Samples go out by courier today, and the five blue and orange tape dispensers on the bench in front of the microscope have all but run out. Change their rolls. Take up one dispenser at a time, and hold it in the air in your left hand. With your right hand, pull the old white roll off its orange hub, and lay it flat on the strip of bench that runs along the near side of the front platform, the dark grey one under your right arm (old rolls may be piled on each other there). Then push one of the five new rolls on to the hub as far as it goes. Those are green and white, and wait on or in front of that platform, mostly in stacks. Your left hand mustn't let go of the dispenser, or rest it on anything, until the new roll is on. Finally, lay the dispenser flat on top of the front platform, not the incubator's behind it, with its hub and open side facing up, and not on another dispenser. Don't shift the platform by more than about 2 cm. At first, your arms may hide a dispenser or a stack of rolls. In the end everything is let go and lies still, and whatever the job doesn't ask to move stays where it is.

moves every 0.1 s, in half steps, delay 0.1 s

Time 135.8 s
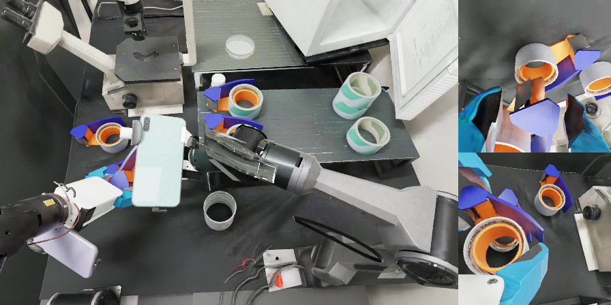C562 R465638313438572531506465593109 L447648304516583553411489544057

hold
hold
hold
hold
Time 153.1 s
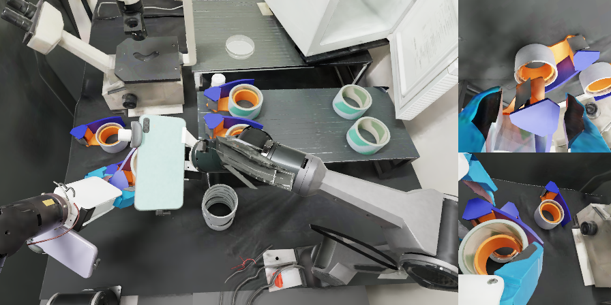C562 R462635312432568530503463593094 L447648304516584553411489544057

R506522509495504497490
R505512503
R504502501
hold
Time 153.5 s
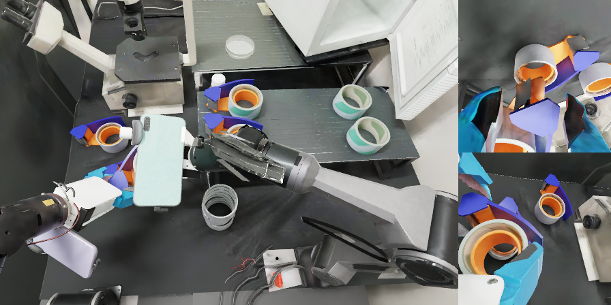C562 R463637313434569530505465593094 L447648304516583553411489544057

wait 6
R504502498
R504502498
hold
hold
hold
hold
hold
R499502497499500502514
R499500497497500501510
R498488492498500499507
R497476486
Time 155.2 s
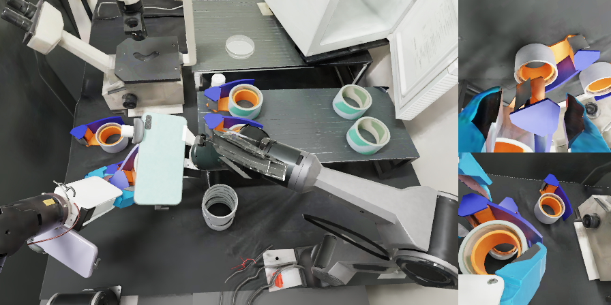C562 R463637313434569529505466594103 L447648304516584553411489544057

R495464482
R495460482
R497472476503490499500
R500484471503482495500
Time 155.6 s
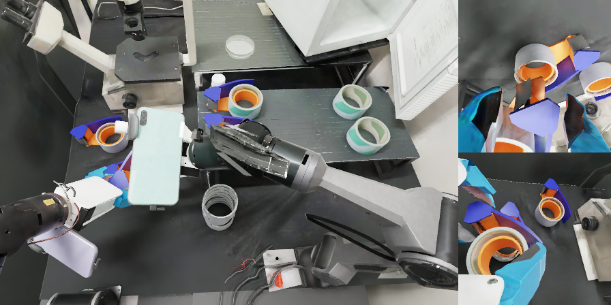C562 R463631310434569529505465594103 L447648304516584553411489544057

R505500457506468492460
R506510449507458490460
R506512453506460492460
R506510460505466493475
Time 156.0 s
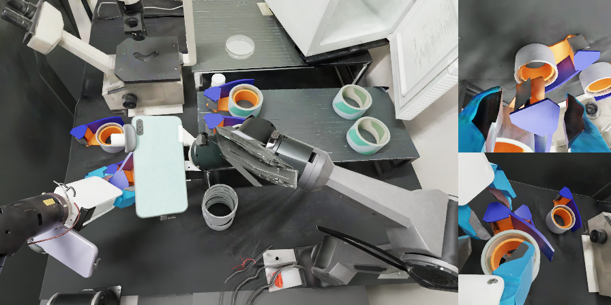C562 R463631304432571518485462591055 L447648304516584553411489544057

R504514476500480493488
R504518491499490494500
R502530504496498492500
R501546513494502491500
